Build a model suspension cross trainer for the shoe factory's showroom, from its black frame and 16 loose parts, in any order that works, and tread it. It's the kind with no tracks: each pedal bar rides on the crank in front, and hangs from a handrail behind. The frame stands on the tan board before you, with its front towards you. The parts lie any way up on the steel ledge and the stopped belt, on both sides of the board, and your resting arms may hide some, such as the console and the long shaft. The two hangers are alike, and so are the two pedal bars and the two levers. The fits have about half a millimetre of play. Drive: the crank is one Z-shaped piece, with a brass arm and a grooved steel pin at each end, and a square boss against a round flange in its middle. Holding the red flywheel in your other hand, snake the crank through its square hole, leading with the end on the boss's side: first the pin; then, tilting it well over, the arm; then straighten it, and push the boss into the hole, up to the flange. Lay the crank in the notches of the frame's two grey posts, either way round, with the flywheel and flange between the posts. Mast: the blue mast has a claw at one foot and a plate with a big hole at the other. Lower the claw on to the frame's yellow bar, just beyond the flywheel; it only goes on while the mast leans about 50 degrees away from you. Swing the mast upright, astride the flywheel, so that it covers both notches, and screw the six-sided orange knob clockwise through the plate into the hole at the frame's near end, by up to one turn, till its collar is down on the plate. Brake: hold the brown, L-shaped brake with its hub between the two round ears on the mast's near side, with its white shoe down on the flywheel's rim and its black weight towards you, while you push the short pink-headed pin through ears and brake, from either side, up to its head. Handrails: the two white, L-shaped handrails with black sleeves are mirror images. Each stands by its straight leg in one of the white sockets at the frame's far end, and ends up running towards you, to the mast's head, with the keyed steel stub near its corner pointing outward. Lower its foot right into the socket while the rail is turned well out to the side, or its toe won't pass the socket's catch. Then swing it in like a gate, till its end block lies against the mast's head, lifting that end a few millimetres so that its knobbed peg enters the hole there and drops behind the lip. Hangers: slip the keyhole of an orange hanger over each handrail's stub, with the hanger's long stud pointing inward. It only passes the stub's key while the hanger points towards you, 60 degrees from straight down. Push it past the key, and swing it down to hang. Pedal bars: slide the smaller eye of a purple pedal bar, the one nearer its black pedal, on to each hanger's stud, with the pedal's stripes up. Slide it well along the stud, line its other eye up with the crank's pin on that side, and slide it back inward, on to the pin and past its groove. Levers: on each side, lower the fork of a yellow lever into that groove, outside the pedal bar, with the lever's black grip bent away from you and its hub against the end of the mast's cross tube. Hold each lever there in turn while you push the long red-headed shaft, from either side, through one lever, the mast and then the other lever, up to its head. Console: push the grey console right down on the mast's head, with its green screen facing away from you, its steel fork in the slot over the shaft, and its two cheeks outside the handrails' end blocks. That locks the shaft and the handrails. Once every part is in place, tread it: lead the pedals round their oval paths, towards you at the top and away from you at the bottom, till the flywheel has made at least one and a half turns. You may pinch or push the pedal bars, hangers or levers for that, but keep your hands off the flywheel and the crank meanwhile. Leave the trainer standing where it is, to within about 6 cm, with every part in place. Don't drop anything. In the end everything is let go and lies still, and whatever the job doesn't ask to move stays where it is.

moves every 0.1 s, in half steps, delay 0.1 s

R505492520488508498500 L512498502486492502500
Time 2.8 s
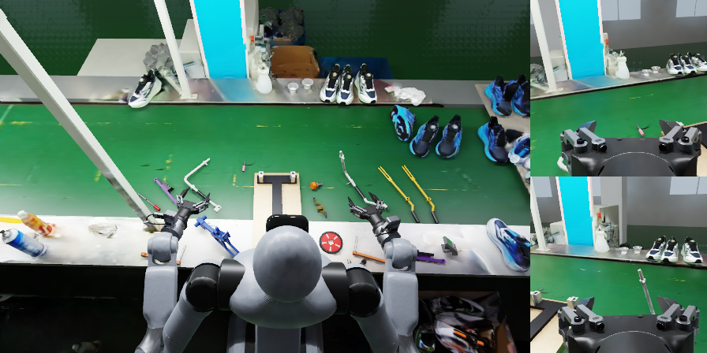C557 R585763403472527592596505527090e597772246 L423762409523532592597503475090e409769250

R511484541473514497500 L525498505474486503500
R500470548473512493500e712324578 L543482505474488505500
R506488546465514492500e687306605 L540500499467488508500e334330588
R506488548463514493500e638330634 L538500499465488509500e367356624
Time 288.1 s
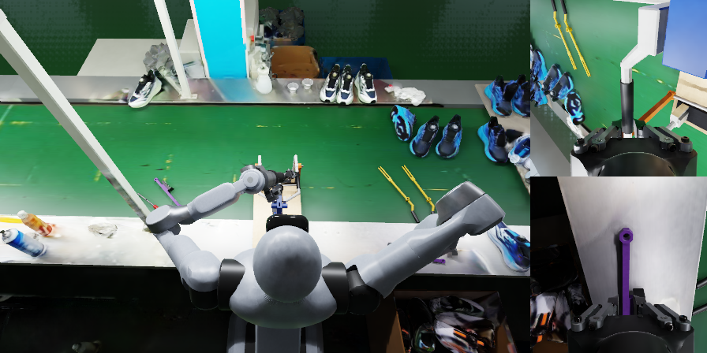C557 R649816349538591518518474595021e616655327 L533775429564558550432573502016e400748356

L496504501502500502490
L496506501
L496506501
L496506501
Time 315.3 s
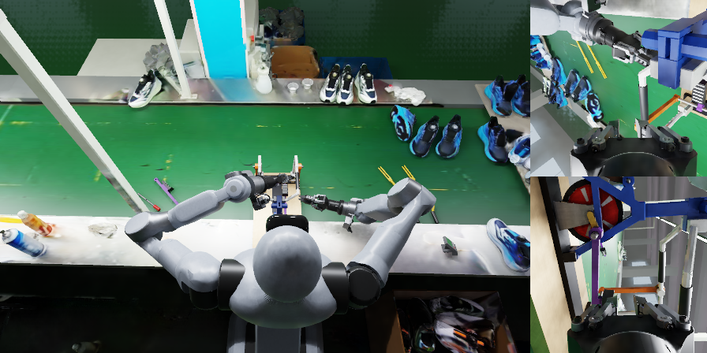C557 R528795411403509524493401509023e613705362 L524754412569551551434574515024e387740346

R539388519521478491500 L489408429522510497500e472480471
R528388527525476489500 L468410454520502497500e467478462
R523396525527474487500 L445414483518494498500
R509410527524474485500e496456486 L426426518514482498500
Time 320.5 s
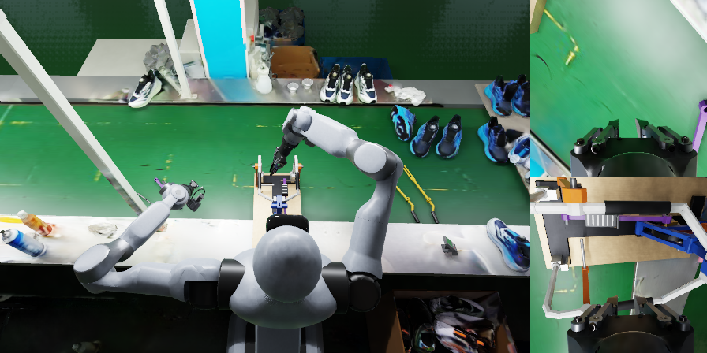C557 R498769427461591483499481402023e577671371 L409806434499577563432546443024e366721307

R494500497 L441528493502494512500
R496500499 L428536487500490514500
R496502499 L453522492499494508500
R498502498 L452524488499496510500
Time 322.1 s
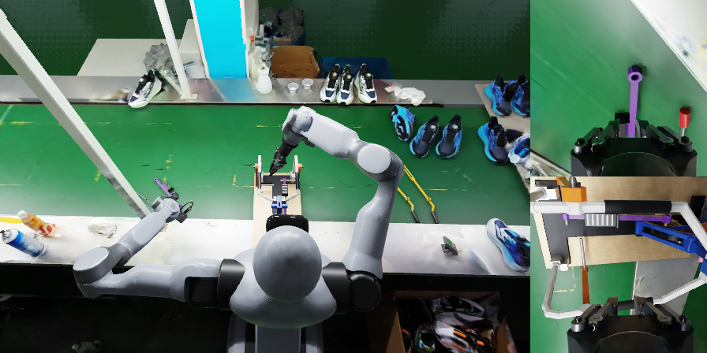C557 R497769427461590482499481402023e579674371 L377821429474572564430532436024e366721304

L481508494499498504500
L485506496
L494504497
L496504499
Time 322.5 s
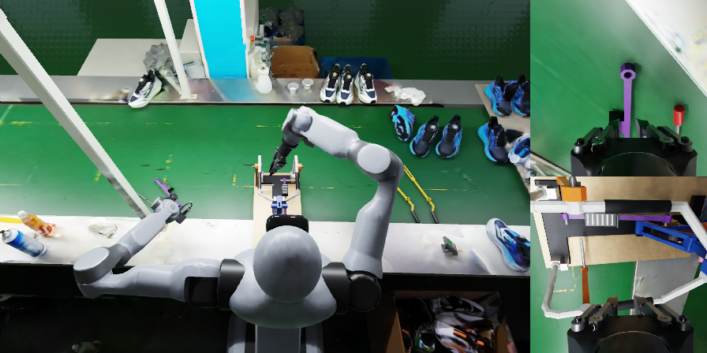C557 R497769427461590482499480402023e579674372 L375822429472572564430530435024e366722305

L496502499
L496502499
L498502498
L498502498
L498502498
L498502498
L498502498
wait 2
L488524516
L480546535
L484538532
L483528528
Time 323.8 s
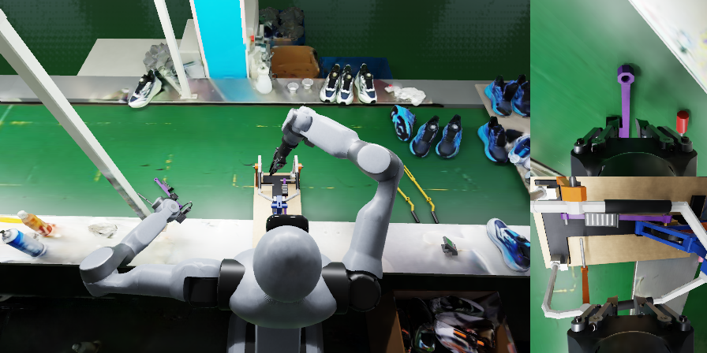C557 R497769427461590482499480402023e579674372 L373827431472572563430529435024e367727306

L482528533
L487526526
L490514517
L495504511
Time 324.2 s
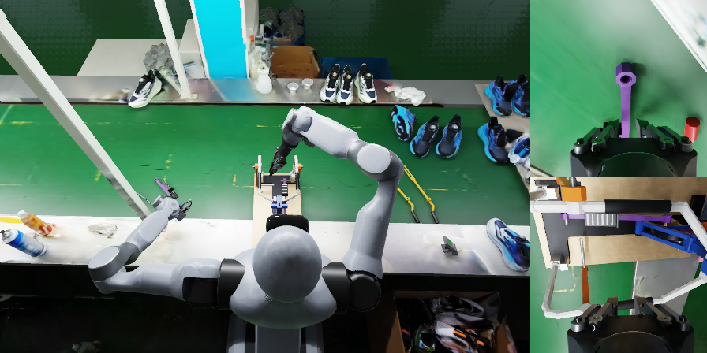C557 R497769427461590482499480402023e579674372 L370834437472572563430530435024e369734310

L499500506
L499498504
L501498504
L501498504502500498477
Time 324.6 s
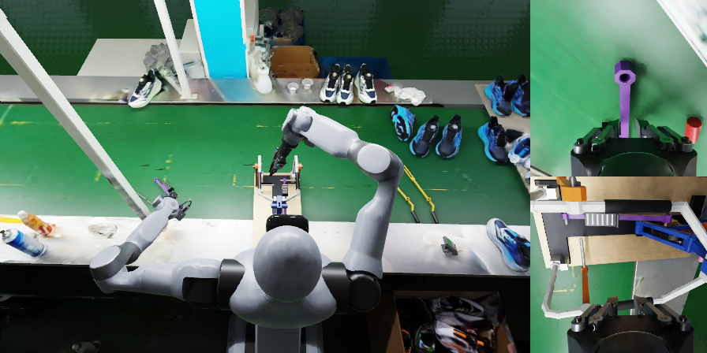C557 R497769427461590482499480402023e579674372 L369835438471572563430530435024e370735310

L502496504502500498477
L500498502500500500487
L498498502500500500489
L498498502500500500489
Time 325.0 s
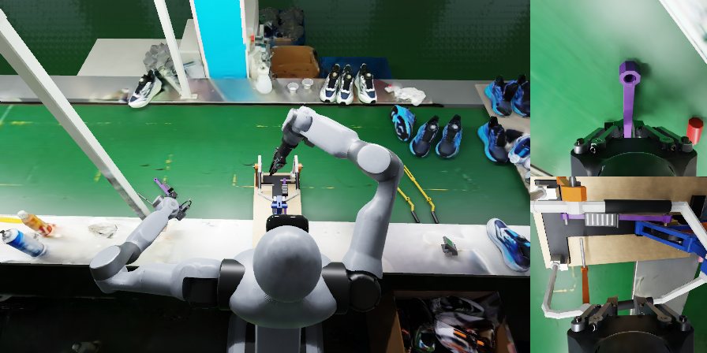C557 R497769427461590482499480402023e579674372 L369835438472572564430530435012e370735310

L500498502500500500489
L500486502
L500476502
L501454504
L501440506
L501430508
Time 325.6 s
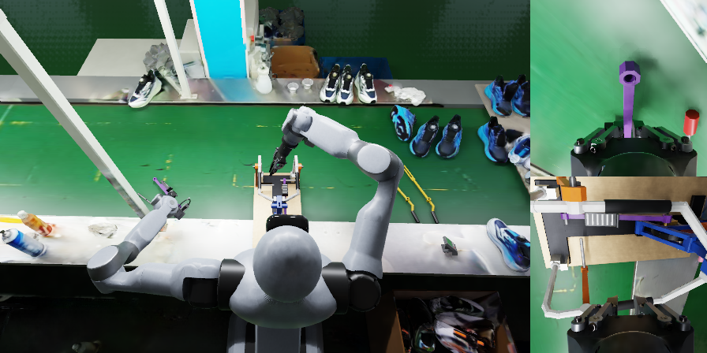C557 R497769427461590482499480402023e579674372 L369830437472573563430529435012e369732310

L503428506
L503452508
L503478508
L504496501
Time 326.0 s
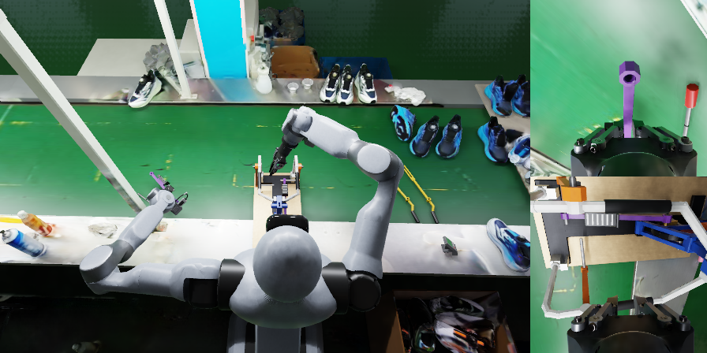C557 R497769427461590482499480402023e579674372 L369820438472572563430530435012e367727308

L504496501
L502496502
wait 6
L541474491500508488490
L582450478501516474490
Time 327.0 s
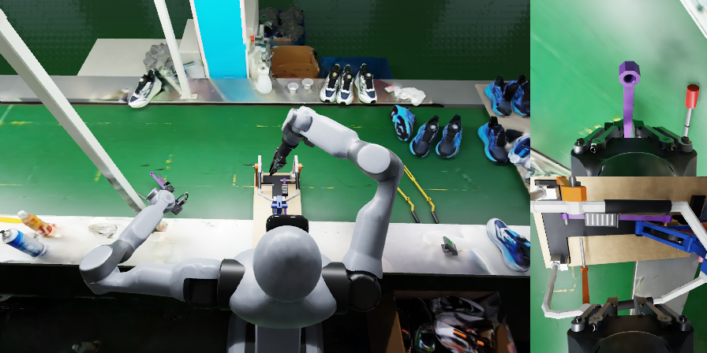C557 R497769427461590482499480402023e579674372 L369820438472572563430530435012e367727308

L580446478501518476490
L566462478499514480490
L564470478497512480490
L540480485498508488490
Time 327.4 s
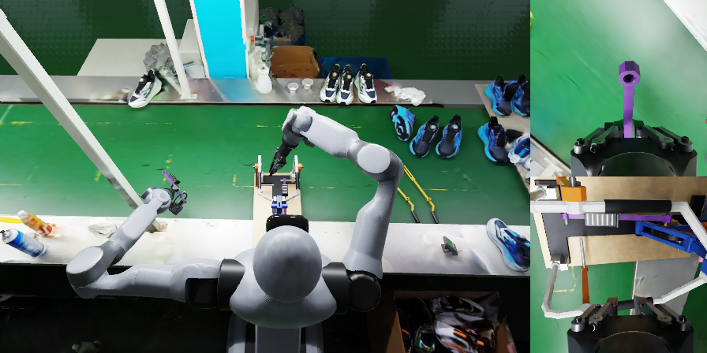C557 R497769427461590482499480402023e579674372 L387809433494576565431544443012e365714302

L541480487500508488490
L558478481499510480490
L564474478499510480490
L540486485498506488490
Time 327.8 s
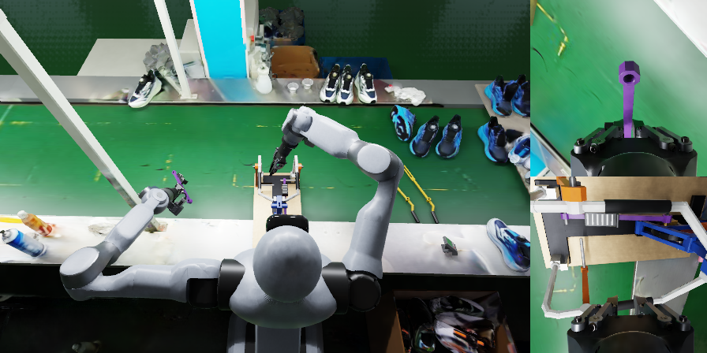C557 R497769427461590482499480402023e579674372 L398803430508575565433553447012e365708300

L544490482498506486490
L558484481499508480490
L566480478499510478490
L540490483500506486490
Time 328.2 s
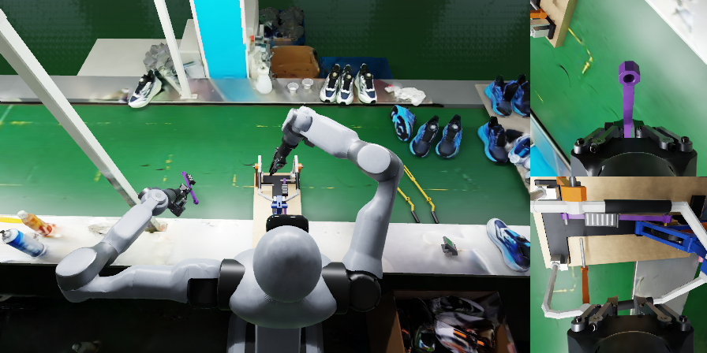C557 R497769427461590482499480402023e579674372 L409799426521574564438561451012e365704298

L540492483500504486490
L558490479499506478490
L569488475499508476490
L538496483498504486490
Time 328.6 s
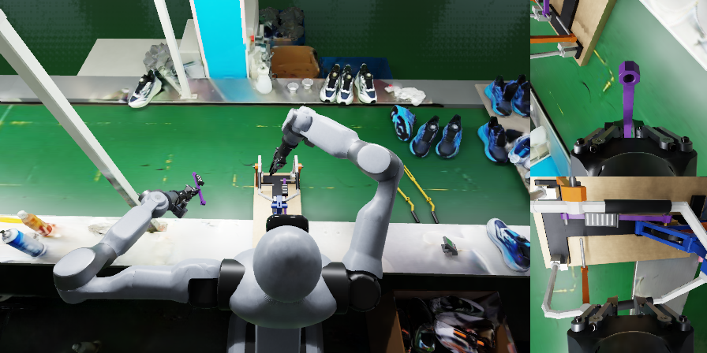C557 R497769427461590482499480402023e579674372 L421795423534569564445570454012e366701297

L542498483500504486490
L558494481499506480490
L571496473499506476490
L542500485500504484490e501492508
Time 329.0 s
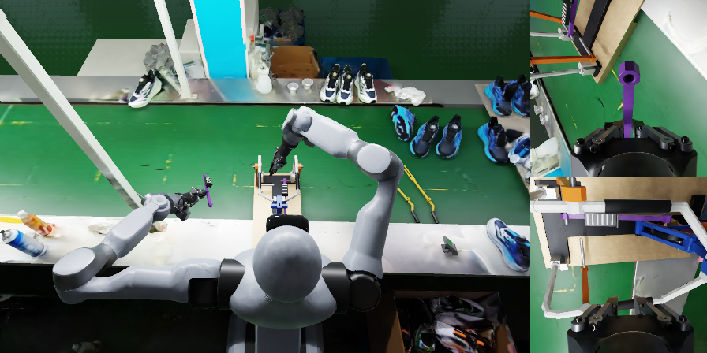C557 R497769427461590482499480402023e579674372 L430793420543565562451575456012e366700297

L544506480498504484490e501496508
L554502481499502480490
L571502475501504476490
L546504480500502484490
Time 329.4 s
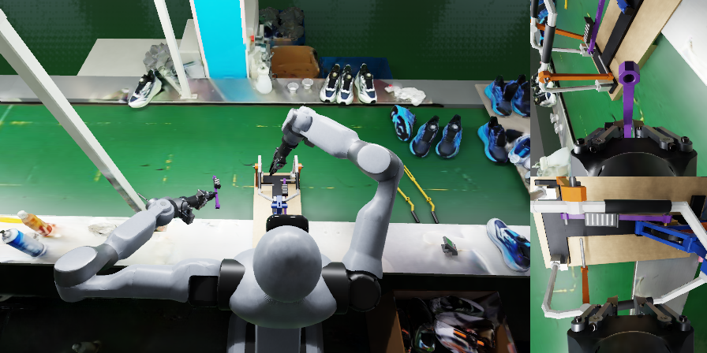C557 R497769427461590482499480402023e579674372 L442791416555556562463583458012e366701298

L544508480498502484490
L558506481499502478490
L573510473499502474490
L544508482500502484490
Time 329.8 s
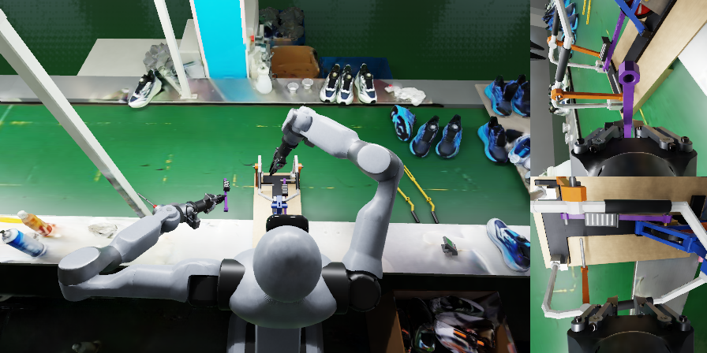C557 R497769427461590482499480402023e579674372 L453790412563547561475588459012e365705300

L544512482500502484490
L556512481501500478490
L569520473499500474490
L544514480498500486490
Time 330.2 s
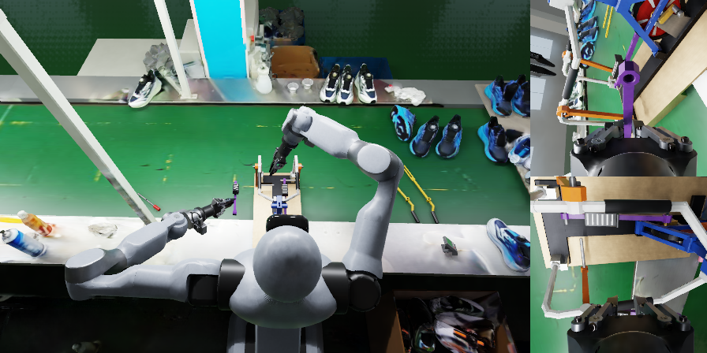C557 R497769427461590482499480402023e579674372 L464791409570537562488591460012e365712301

L546514484498500488490
L560512484502500482490
L576518476499500478490
L540516485498498488490
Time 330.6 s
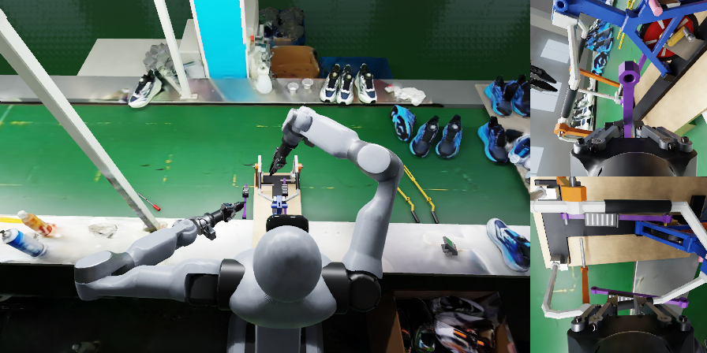C557 R497769427461590482499480402023e579674372 L475793406574528562499592460012e366722303

L542506495
L561502500
L572494497499502496490e516564502
L564488512496502497490e519564506
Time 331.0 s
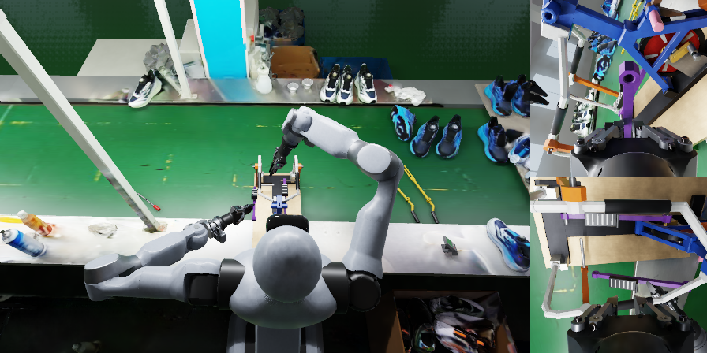C557 R497769427461590482499480402023e579674372 L485794405574526562502592460012e368732304

L560488527492500497490
L541484523
L540482527494500499490
L545488537488500500490
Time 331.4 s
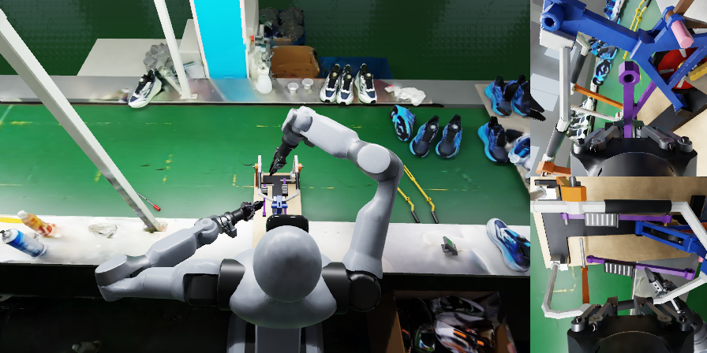C557 R497769427461590482499480402023e579674372 L495793409574529560502589455012e372742306

L538478529
L531490518
L534500512498500500490
L533498506
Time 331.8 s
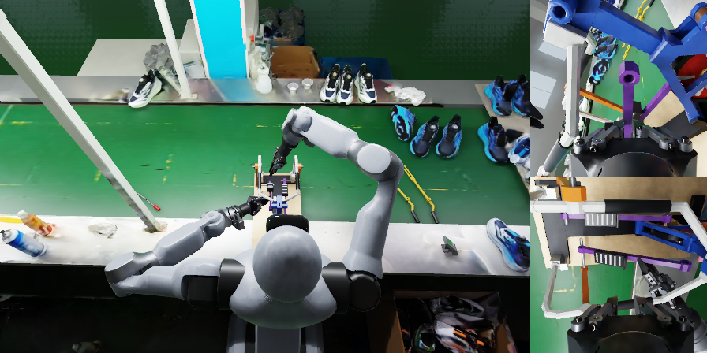C557 R497769427461590482499480402023e579674372 L503791414575531559503587451012e376749311

L525502505498500500490
L523508503
L522506501
L514506502498500500490
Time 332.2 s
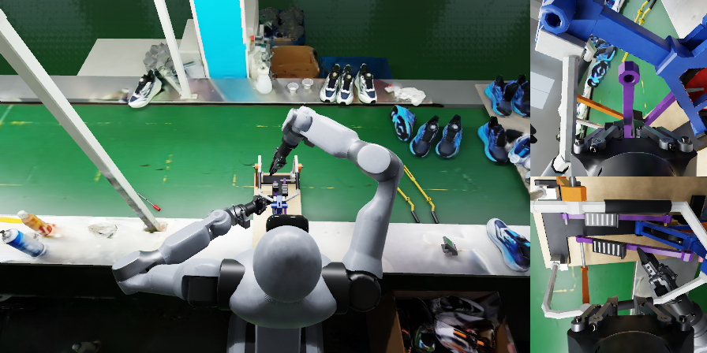C557 R497769427461590482499480402023e579674372 L508792415575531559503587450012e379754313

L508510501496500501490
L504512501494500499490
L500516500494500499490
L500516500496500501490
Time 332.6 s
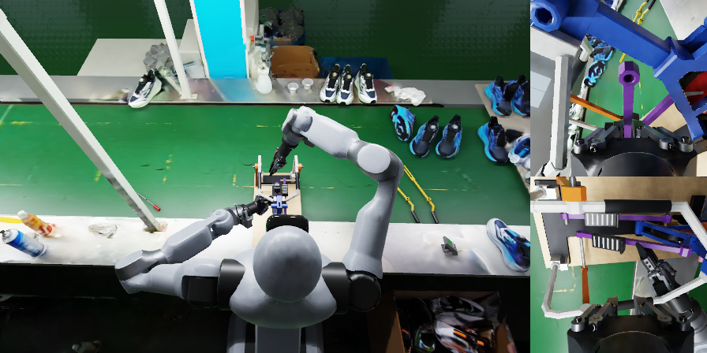C557 R497769427461590482499480402023e579674372 L510793415575533558503585448012e380756314

L502512500
L502506500
hold
hold
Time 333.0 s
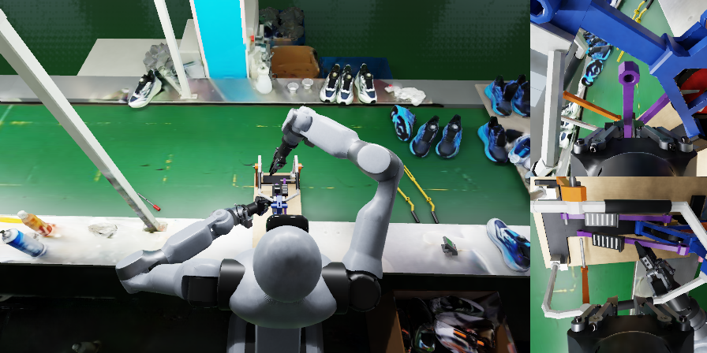C557 R497769427461590482499480402023e579674372 L510795415575534557503584446012e380756315

hold
L500502502500498502490
L499502504502498502490
L498498500
L498500498
L494502499
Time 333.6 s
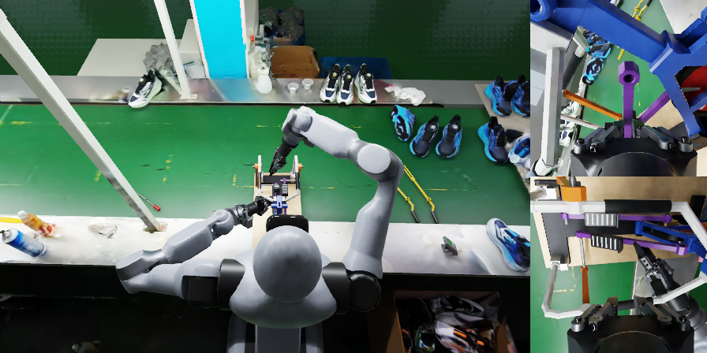C557 R497769427461590482499480402023e579674372 L509795415574534558503585447012e380756315

L494502499
L494502499
L494502499
L494502499
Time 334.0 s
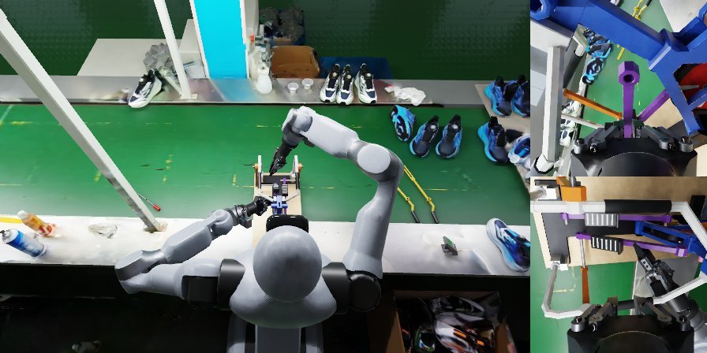C557 R497769427461590482499480402023e579674372 L509795415574534558502585447012e380755314

L494500501
L492502499
L488502500
L488502500
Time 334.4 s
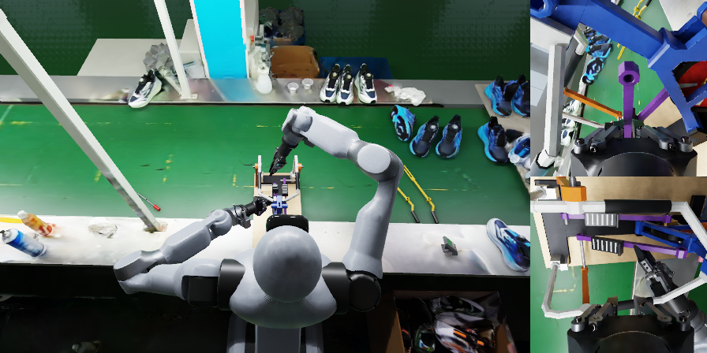C557 R497769427461590482499480402023e579674372 L507795415574534558502585447012e379755314

L488502502
L492502501
L494502501
hold
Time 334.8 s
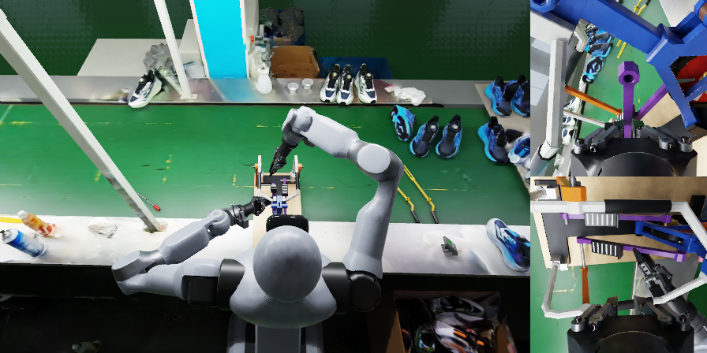C557 R497769427461590482499480402023e579674372 L506796415574534558502585447012e378754313

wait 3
L490502499
L482502498
L478502501
L478502501
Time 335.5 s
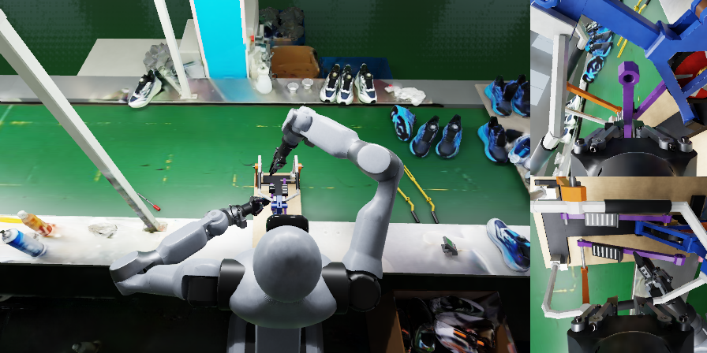C557 R497769427461590482499480402023e579674372 L504796415574534558503585447012e377752312

L474500501
L472502500
L470502500
L470502500
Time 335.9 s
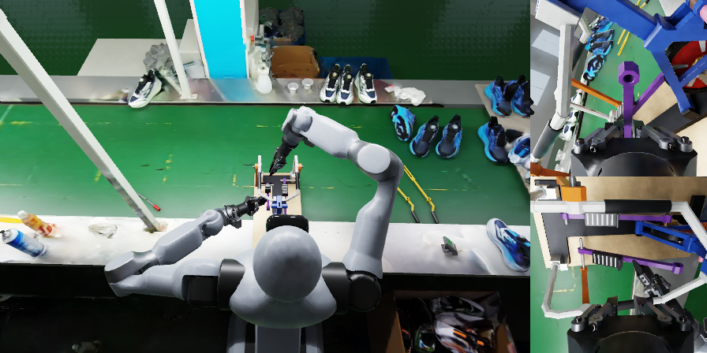C557 R497769427461590482499480402023e579674372 L498795415574534558503585447012e375748310

L475506495504502503490
L482512488511502505490
L490516481515504504490
L493520477515506504490
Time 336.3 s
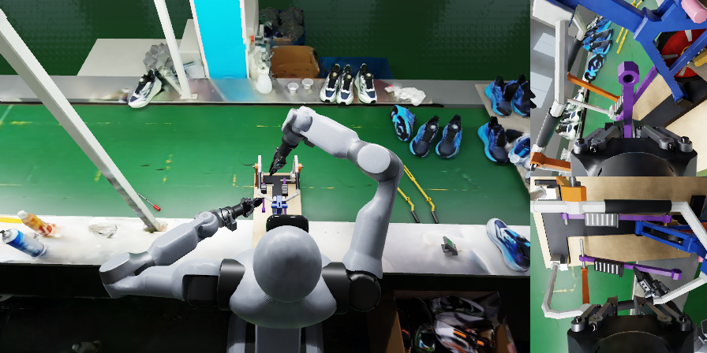C557 R497769427461590482499480402023e579674372 L494797413574532559500588452012e373745308

L493522479516502502490
L495524480518500500490
L499524480518500500490
L501524480518500500490
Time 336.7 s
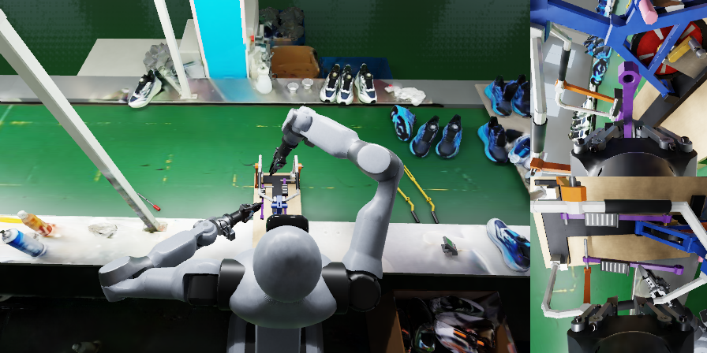C557 R497769427461590482499480402023e579674372 L493800409575525561498594465012e373745306

L502526482518500498490
L502526484518500498490
L500528486518498500490
L500524486516498500490e516532482
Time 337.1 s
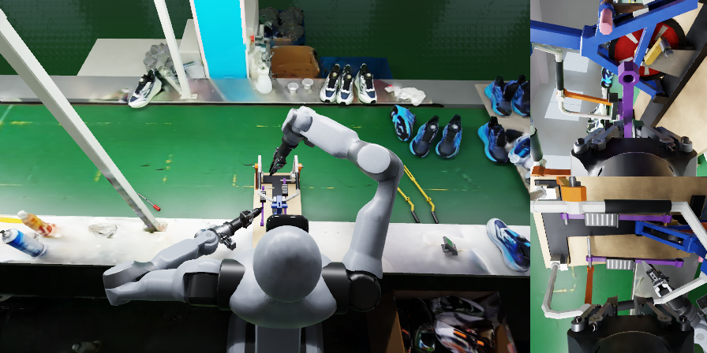C557 R497769427461590482499480402023e579674372 L493804405575515564499598479012e375749303

L500518488512500498490e512526484
L499514494510500499490
L499516496510498501490
L501516494510498499490
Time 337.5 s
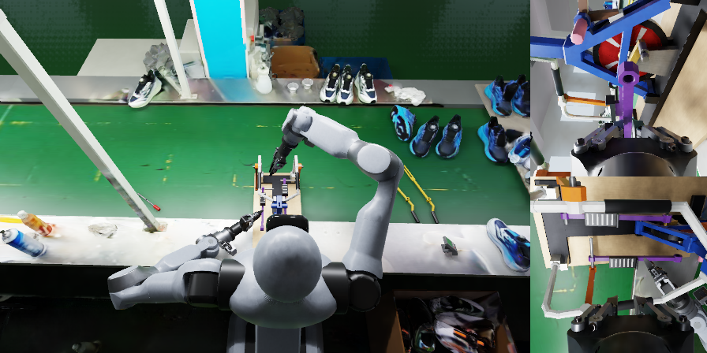C557 R497769427461590482499480402023e579674372 L493808403575509566499599488012e377754301

L501514492510500499490
L503512494508500497490
L506506497505500493490
L506504497
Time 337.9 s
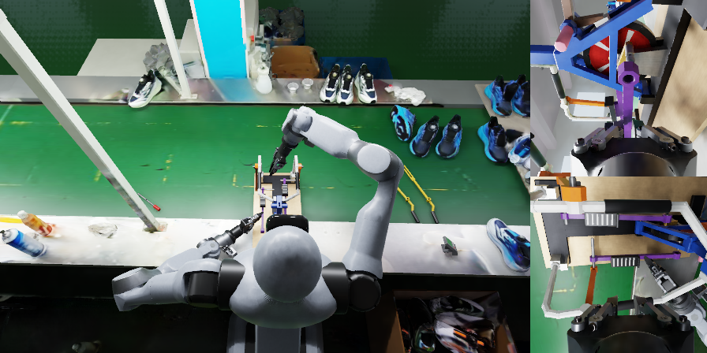C557 R497769427461590482499480402023e579674372 L493809402575503566501600495012e379757300

hold
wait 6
L502500500
L504502499
L504502498
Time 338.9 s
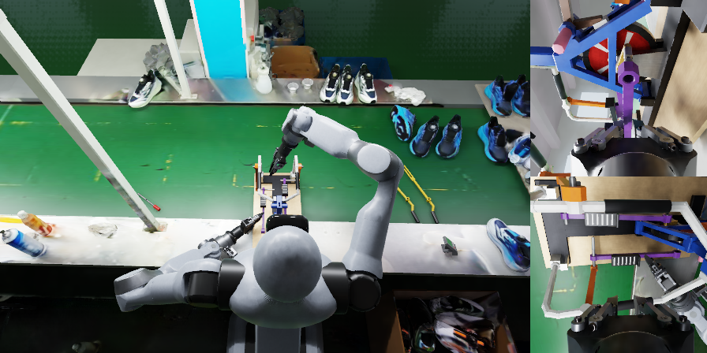C557 R497769427461590482499480402023e579674372 L494810402575501566503600496012e380759300

L504502498
L506502499
L508502499
L508502499
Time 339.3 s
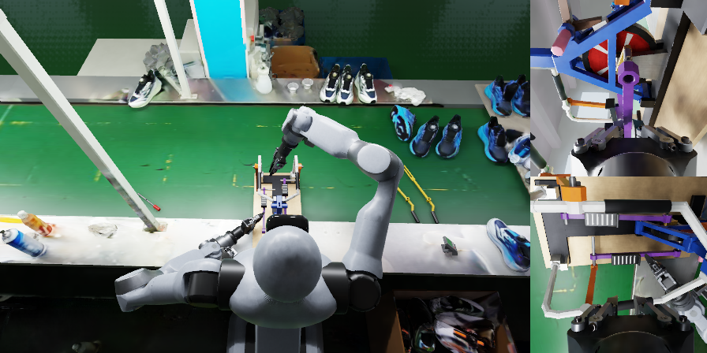C557 R497769427461590482499480402023e579674372 L494810402575501567503600496012e380759300

L506502499500500498490
L508500499
L508500499
L510500499
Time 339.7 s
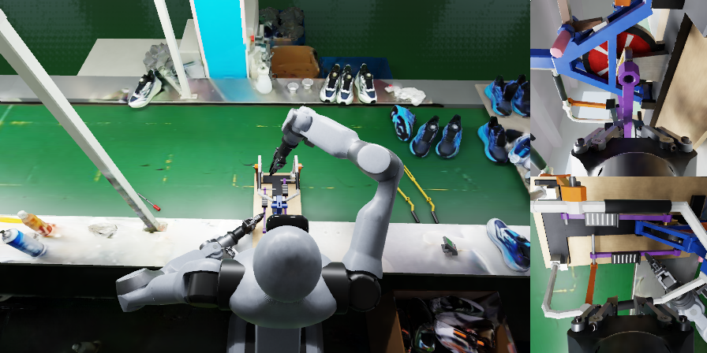C557 R497769427461590482499480402023e579674372 L495810402574500567504600496012e381760300

L510500499502500498490
L508502497
L502502500
hold
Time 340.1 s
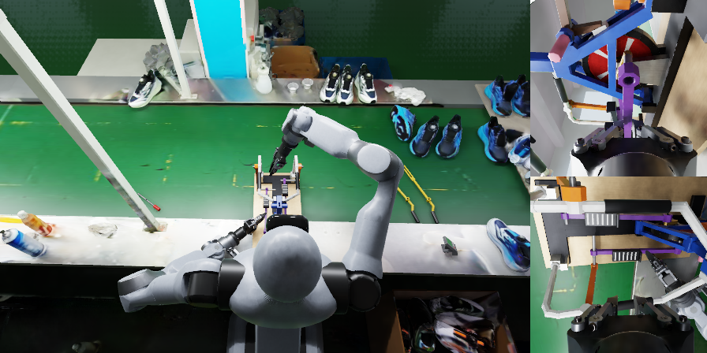C557 R497769427461590482499480402023e579674372 L496810401574498567505600497012e382761300

hold
hold
L502500502
L506500501498498502490
L508500501
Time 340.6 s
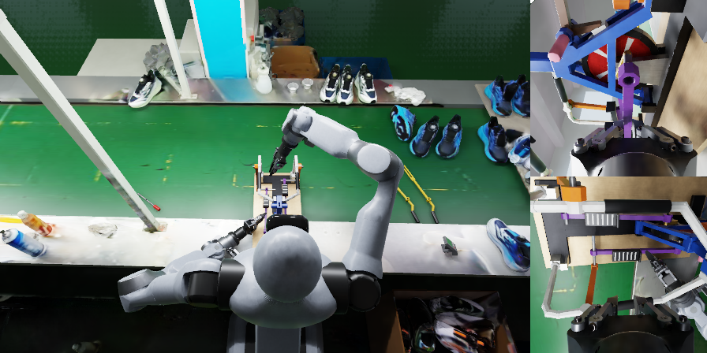C557 R497769427461590482499480402023e579674372 L496810401574499567505600497012e382761300

L510498499500498500490
L508500499
L510500499498496500490
L510500499
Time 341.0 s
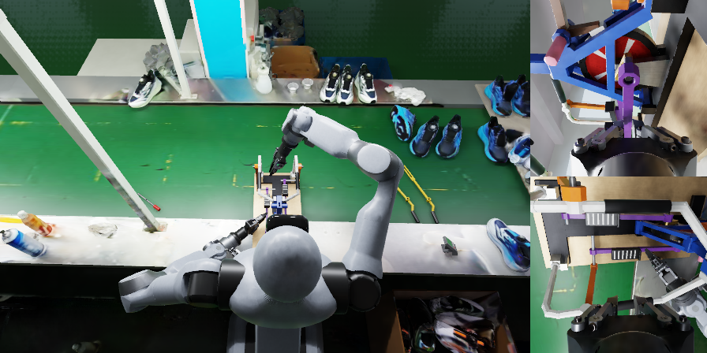C557 R497769427461590482499480402023e579674372 L498810402573500568504600497012e382762300

L512498498
L514498498
L514498498
L512500498
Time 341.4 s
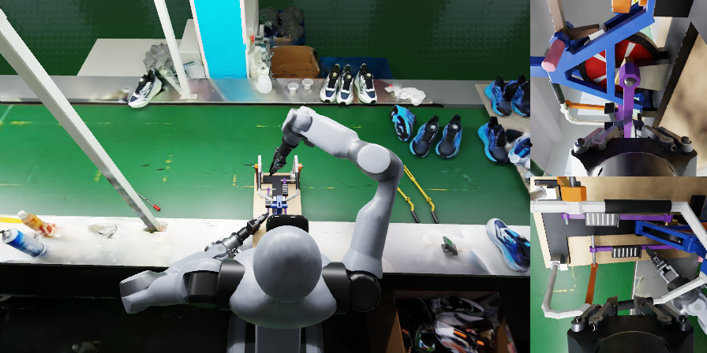C557 R497769427461590482499480402023e579674372 L499810402572500569503600496012e383763300

L514500500
L514500500
L512500498
L508500499
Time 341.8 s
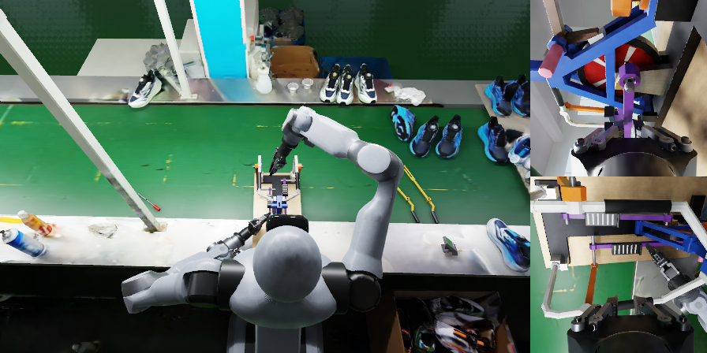C557 R497769427461590482499480402023e579674372 L501810402572500569504600496012e384764300

L506500499
hold
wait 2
L502500500500502500514
L502500500500502500513
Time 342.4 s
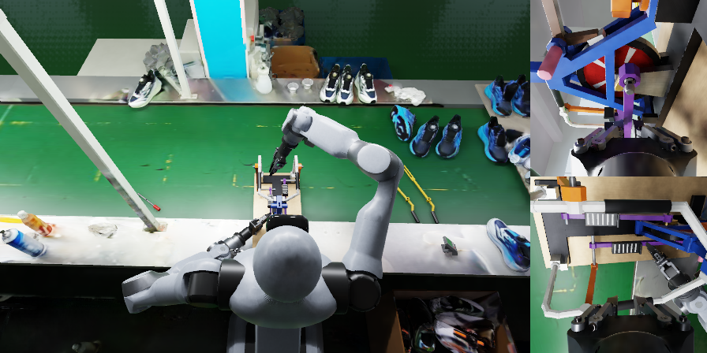C557 R497769427461590482499480402023e579674372 L502810402572500569504600496012e384765300

L500498500500500500511
hold
L498498502
L496498502
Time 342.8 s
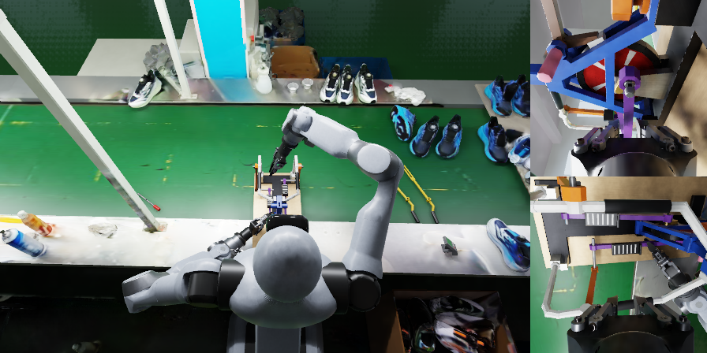C557 R497769427461590482499480402023e579674372 L503810401573500569503600496023e384765300

L496498502
L487498494
L478498485
L473500481
L476498485
L480498488
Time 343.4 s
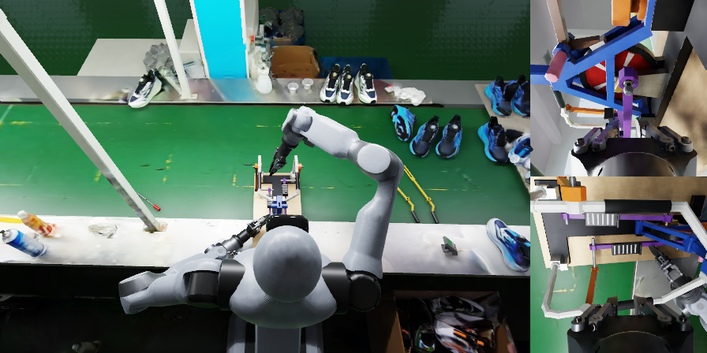C557 R497769427461590482499480402023e579674372 L500810399573500569503600496024e382762299

L483498490
L485498492
L485496492
L485496492
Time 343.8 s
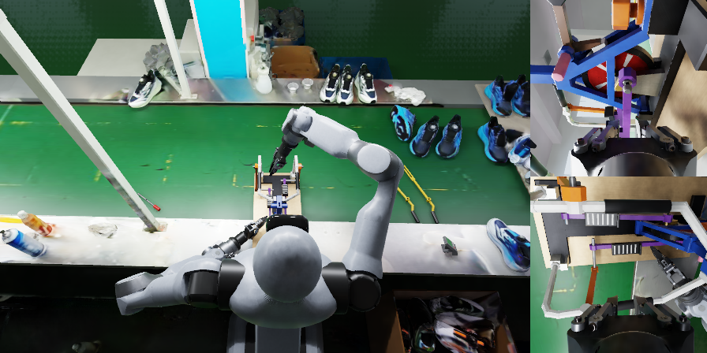C557 R497769427461590482499480402023e579674372 L497810396573500569503600496024e380760298

L487498494
L490498497
L494498501
L494498503
